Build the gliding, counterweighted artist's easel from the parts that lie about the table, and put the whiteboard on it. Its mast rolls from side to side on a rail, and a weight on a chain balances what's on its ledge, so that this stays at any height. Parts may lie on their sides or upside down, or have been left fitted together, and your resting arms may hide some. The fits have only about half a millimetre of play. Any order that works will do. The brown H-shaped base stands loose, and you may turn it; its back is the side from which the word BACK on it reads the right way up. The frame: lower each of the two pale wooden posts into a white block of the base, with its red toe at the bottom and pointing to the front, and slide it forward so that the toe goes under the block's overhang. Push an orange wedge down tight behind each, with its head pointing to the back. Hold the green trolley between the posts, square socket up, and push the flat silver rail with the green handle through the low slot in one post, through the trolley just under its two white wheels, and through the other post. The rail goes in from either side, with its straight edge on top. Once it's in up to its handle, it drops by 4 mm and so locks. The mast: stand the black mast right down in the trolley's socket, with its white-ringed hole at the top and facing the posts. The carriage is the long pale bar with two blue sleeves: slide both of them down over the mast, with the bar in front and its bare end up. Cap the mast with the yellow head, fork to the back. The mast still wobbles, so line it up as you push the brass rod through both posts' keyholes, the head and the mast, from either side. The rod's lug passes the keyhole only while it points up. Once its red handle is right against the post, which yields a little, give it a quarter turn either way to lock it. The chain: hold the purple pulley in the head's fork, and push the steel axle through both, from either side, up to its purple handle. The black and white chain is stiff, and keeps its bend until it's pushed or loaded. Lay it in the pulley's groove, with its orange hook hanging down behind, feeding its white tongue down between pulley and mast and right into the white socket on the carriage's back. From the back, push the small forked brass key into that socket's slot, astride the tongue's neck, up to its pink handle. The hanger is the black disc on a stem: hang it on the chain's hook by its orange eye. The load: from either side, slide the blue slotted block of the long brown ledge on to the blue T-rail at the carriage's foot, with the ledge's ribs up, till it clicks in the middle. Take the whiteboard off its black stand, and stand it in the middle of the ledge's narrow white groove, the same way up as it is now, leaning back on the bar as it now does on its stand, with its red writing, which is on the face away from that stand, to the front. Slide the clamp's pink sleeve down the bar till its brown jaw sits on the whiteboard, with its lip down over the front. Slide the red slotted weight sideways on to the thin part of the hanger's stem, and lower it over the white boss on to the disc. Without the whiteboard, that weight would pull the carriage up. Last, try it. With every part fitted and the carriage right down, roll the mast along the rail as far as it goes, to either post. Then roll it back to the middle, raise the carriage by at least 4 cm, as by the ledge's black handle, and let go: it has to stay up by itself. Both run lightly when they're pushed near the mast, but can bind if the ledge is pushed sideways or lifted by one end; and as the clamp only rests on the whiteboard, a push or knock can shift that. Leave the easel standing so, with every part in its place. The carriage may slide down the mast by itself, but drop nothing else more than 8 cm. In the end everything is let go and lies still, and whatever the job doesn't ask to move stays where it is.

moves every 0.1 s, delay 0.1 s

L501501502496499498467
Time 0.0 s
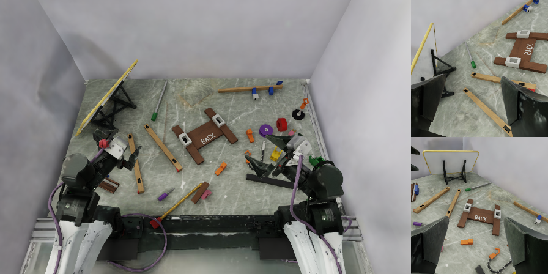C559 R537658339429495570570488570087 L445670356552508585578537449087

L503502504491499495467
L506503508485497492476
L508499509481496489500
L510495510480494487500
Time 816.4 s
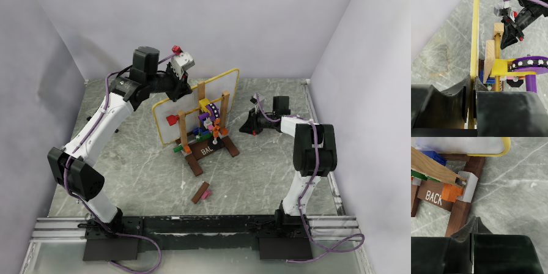C559 R538725398422552534559543569000 L495659396580542543546502411006

L501501498
L500501498
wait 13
L500506497499500502494
L500512496497500503494
L499517494496499504494
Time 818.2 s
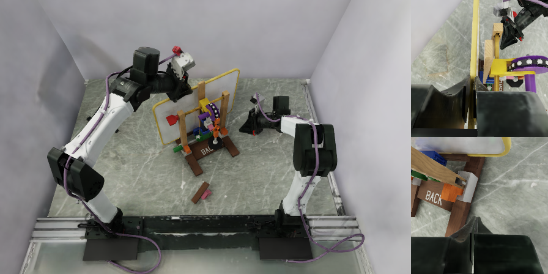C559 R538725398422552534559543568000 L496659395580542542545503411006

L498521494494499505494
L497524494493498505494
L497526494491498506494
L496529494490498506494
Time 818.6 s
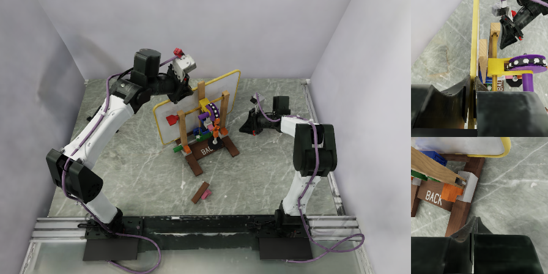C559 R538725398422552534559543568000 L496659394580542543545505411006

L496532494489498507494
L495533494488498507494
L494535493487498508494
L493538493486497508494
L493538493486497508494
L493538493486497508494
L493538494486498508494
L493537494486498508494
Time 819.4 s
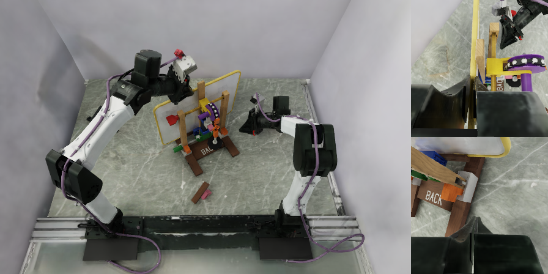C559 R538725398422552534559543568000 L496659394580542543545506411006

L493537493486498508494
L493537493486498508494
L493537493486498508494
L493537494486498508494
L493537494486498508494
L493536493486498508494
L493536493486498508494
L493536493486498508494
L493537493486498508494
L493536493487498508494
L493536493487498508494
L493536494487498508494
L493536493487498508494
L493536493487498508494
L493536494487498508494
L493536493487498508494
L493536493487498508494
L493536493487498508494
L493536493487498508494
L493536494487498508494
L495525495490498505494
L497515497494499503494
L499505499498500501494
L501495501502500499494
L501496501
L501496501
L500496501501500499522
L500496501501500499522
L500496501501500499520
L500493501
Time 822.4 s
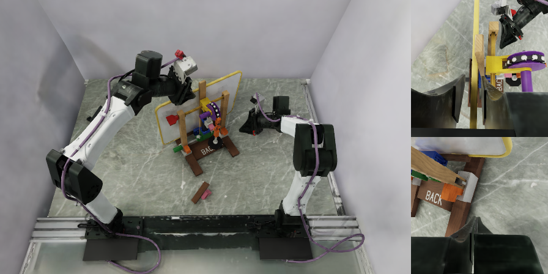C559 R538725398422552534559543568000 L497660394580543543545505411027

L500492502
L500492502
L500492502
L500492502
L500492502
L500492502
L500492502
L500492501
L500492501
L500492501
L500492501
L500492501
L500493501
L500493501
L500493501
L500493501
L500493501
L500493501
L500493501
L500494501
L500495501
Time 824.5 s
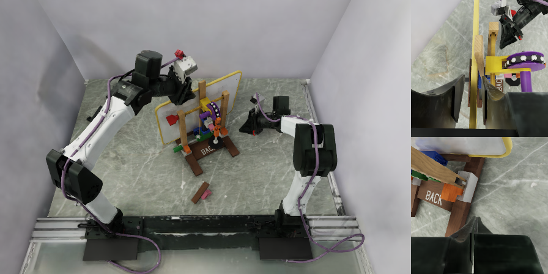C559 R538725398422552534559543568000 L497659394580542543545505411027

L500496501
L500497500
L500498500
hold
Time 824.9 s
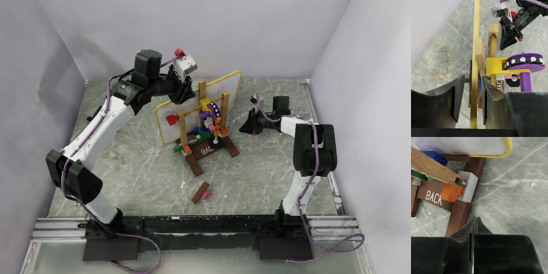C559 R538725398422552534559543568000 L497658394580541543545506411027

hold
R500500500500500500530 L497490498
R500500500500500500530 L495480495
R500500500500500500525 L490470487
L487469478
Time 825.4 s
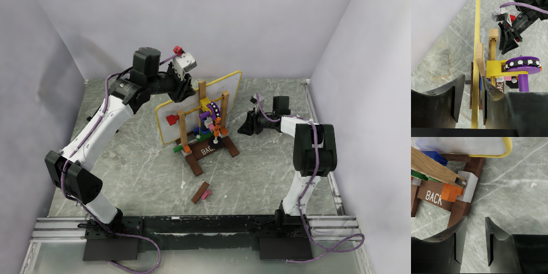C559 R538725398422552534559543568030 L497651394581538545545508411027

L485479475495500503500
R497492498502498500500 L493496466492499505515
R494484497504496499500 L501511459489498506515
R490476495507494498500 L508524453487496507510
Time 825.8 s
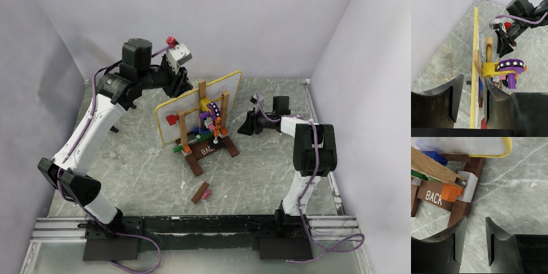C559 R538725398422552534559543568030 L495643387581537545545508411041

R486463492510491497500 L512535453486495507500
R483451491515489496500 L510543458485493508500
R480445489517487496500 L507546464486491509500
R484457492514489497500 L503537477489491507500
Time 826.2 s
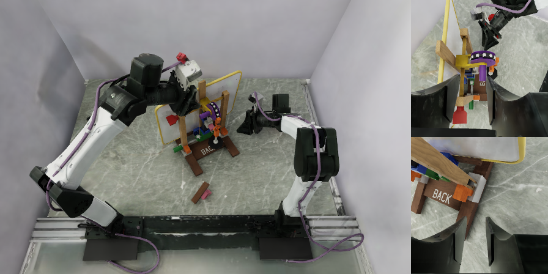C559 R535716395421551533555536576030 L501649372580544540544502410042

R485459489513489497500 L502536477491490507500
R485460485512488496500 L500536475492490507500
R481454480513487496500 L503539468492490507500
R484457484513489497500 L503530476494492505500
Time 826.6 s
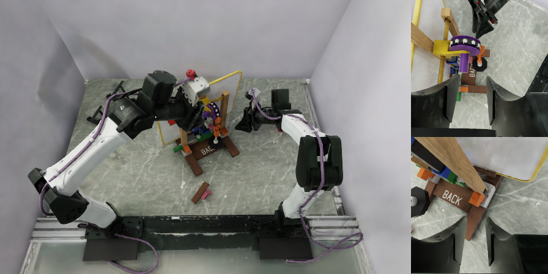C559 R532707391420551531549526583030 L504658363576552540548498412042

R485456482514489498500 L501529480496491504500
R486459478513488497500 L499531481497490504500
R484457474514487497500 L499538474497490504500
R485460478512488498500 L500530478498492503500
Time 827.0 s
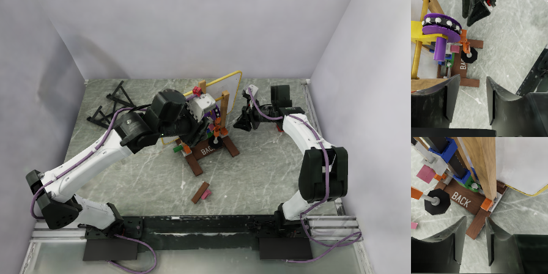C559 R528697386419550530542515590030 L506666354573556540550496414042

R486459476513488498500 L498529481499491502500
R487461473513488498500 L496530483500490502500
R485459467514487498500 L495537477500490503500
R487464471512488499500 L496531482500491503500
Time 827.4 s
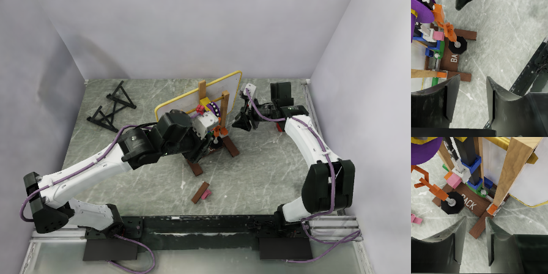C559 R525687380417549528534504594030 L506674346570558541553496415042

R488462470513488499500 L494531484501490502500
R489463469513488499500 L492532485502489501500
R488463463513487498500 L489539479502490501500
R489467468512489499500 L490531484501491501500
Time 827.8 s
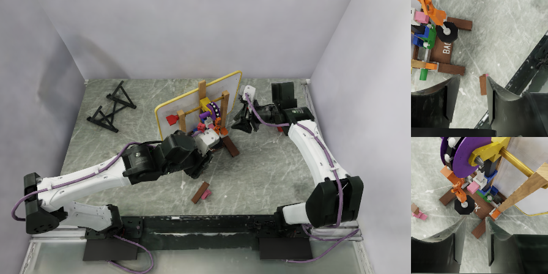C559 R523678372416547526525492597030 L506683337568559544556497417042

R491466466513488499500 L489530487502491500500
R493469464512488499500 L488532488503490499500
R492467459513487498500 L485540483504490499500
R493471464511489499500 L487534487503491500500
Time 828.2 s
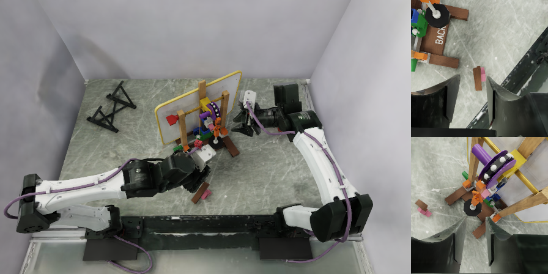C559 R522670363414546524516481597030 L503692330567558546558498419042

R494471462512489500500 L486532491504490498500
R496474460511489499500 L485533493504490497500
R496473455512487499500 L480541489505490497500
R496476462511489499500 L483533492504491498500
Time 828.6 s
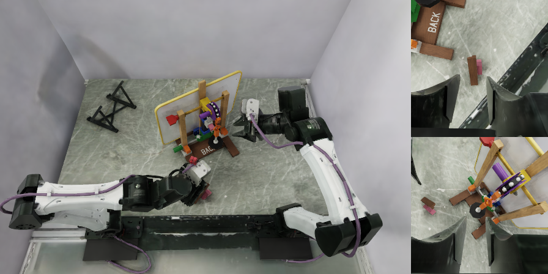C559 R521663352413544521508470595030 L500702325566556549560498420042

R499477461511489500500 L488531499505491498500
R500480459511489499500 L492531505505491497500
R501479454512488499500 L491538506505491497500
R500481460510489500500 L491533505504493498500
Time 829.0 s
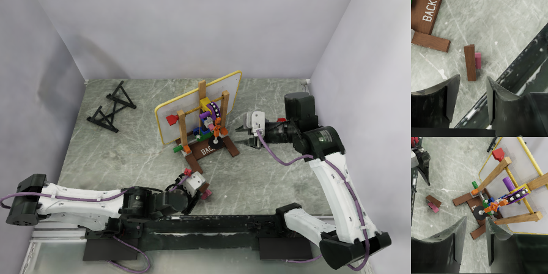C559 R522657342411542519500459591030 L498710323566553553563498422042

R501484461510489500500 L498525509504494499500
R501489466508490499500 L504517513503494499500
R501490467507490499500 L505517515503495501500
R501491471506491499500 L501518515503496503500
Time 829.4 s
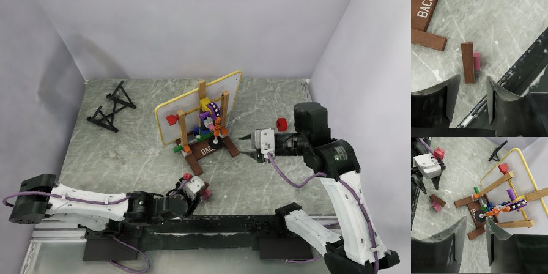C559 R524652332410540517493449586030 L500714324567550555565497424042

R501492476505493500500 L498517513503497503500
R500493478504493500500 L495516508502498504500
R500494480504494500500 L493516505502498505500
R500494482503494500500 L491516504502498506500
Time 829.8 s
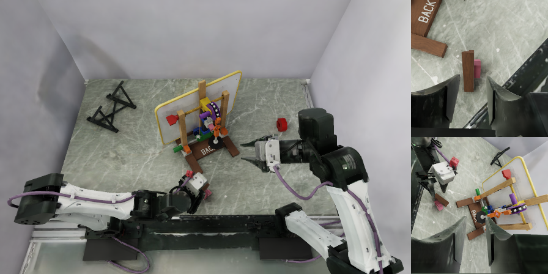C559 R525651327410540515489445583030 L502714326567548556566496425042

R500494483504495500500 L490516504502498506500
R501494484503495500500 L489516504502498506500
R501494484504495501500 L489516504502498506500
R501495486503496500500 L489516504502498506500
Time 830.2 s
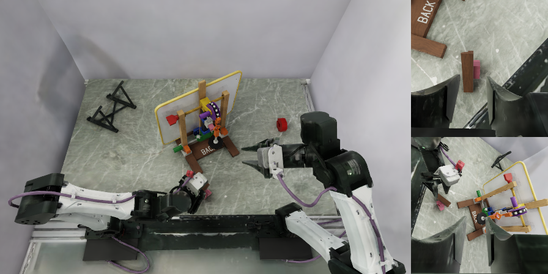C559 R525650324409540514487443581030 L502714326568548556566495425042

R500495489502496501500 L489517504502498506500
R499496491501497501500 L489517504502498507500
R499496493501497501500 L488517504502498507500
R499496494 L488517504502498507500
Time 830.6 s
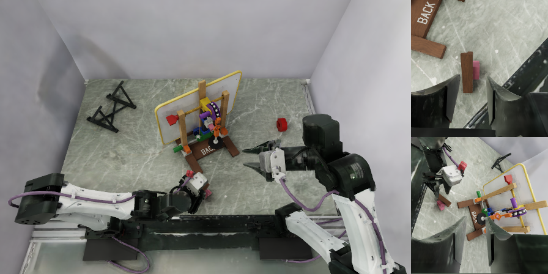C559 R526650322409540513486442580030 L502714326568547556566495425042

R499496494501497500500 L488517504502498507500
R499496494 L488517504502498507500
R499497494 L488517504502498507500
R499497495 L488517504502498507500
R499498495 L489516504502498506500
R499498495 L491510504502498505500
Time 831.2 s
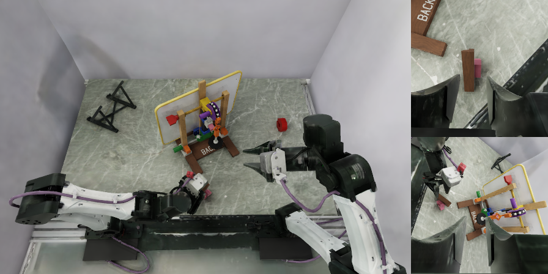C559 R526650322409540513486441580030 L501717326566550556566498425042

R498497495 L495504503501499502500
R498497495 L497500503
R498497496 L497500503
R499497496 L498500502
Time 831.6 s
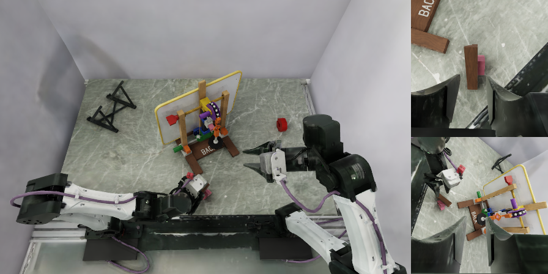C559 R526650322409540513486441580030 L500718327565550557566499425042

R499497497 L498500501
R499497497 L498500501
R499497496 L498500501
R499497496 L498500501
R499497496 L498500501
R499497497 L498500501
R499497496
R499497496
R499497496
R499497497
R499497497
R499498497
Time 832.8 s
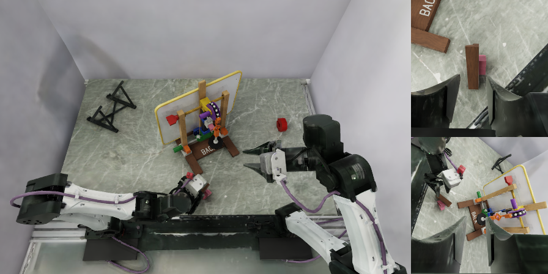C559 R526650321409540513486441580030 L500718327565550557566500425042

R499498497
R499498497
R499498497
R499498497
R499499497 L503504504
R499499498 L506507508
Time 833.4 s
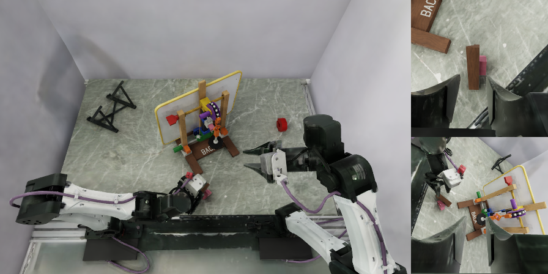C559 R526649321409540513485441579030 L499718327565550558567500425042

L510510511498501500500
L514511510497503500500
L514508505497504499500
L517505502497505498500
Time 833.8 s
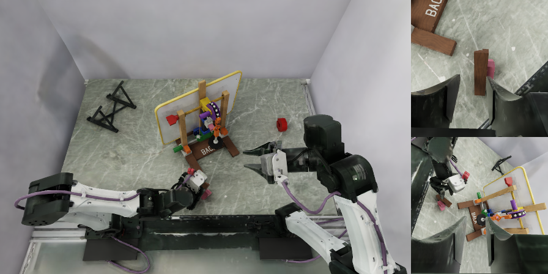C559 R526649321409539512485441579030 L499722332561552559569501428042

L518502500498505497500
L517501500498504497500
L517500501498504496500
L518499501499504496500
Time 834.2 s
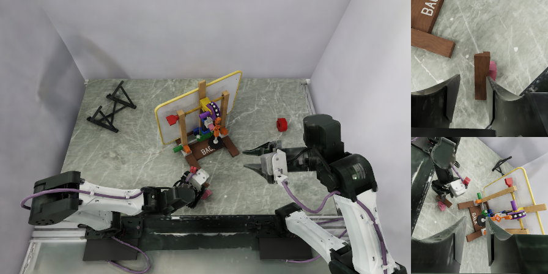C559 R525649321409539511484441579030 L501724334562553558568501427042

L517498501499504496500
L517500501499503497500
L516501501498503498500
L515501500498503498500
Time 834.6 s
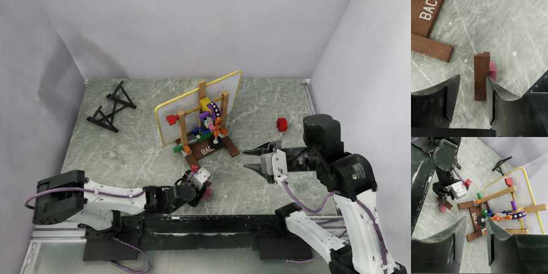C559 R525649321409539511484441579030 L503724335563552558568500427042

L514500499498503499500
L512499497498504499500
L511499497498504499500
L510499497498503499500
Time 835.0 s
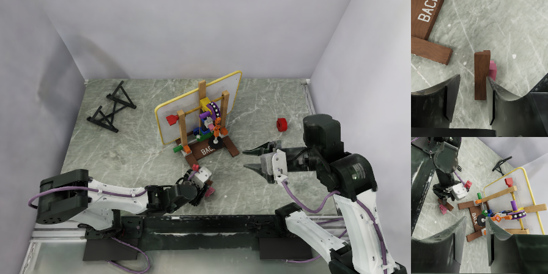C559 R525649321409539511484441579030 L503724335563552558568499426042

L510499497499503499500
L510499497499503499500
L510499497499503499500
L510499496499503499500
L510499496499503499500
L510499497499503499500
L510499497499503499500
L510499497499503499500
L510499497498503499500
L510499497498503499500
L510499496498503499500
L510499496498503499500
L510499497498503499500
L510499496498503499500
L510499496498503499500
L510499496498503499500
L510499497498503499500
L510499496498503499500
L509499497
